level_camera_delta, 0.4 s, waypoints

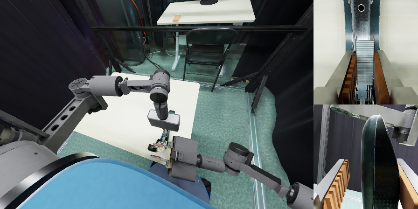R -69 418 74, -94 -28 19, 24 -15 96, 32. L -32 552 203, 0 100 -1, 95 0 -30, 11. Base. Head 27 60. Camera 625, -12 83 55, 99 15 0

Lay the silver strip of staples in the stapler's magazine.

R500500500500500500499 L498505501500500500493 B500500500 E499499
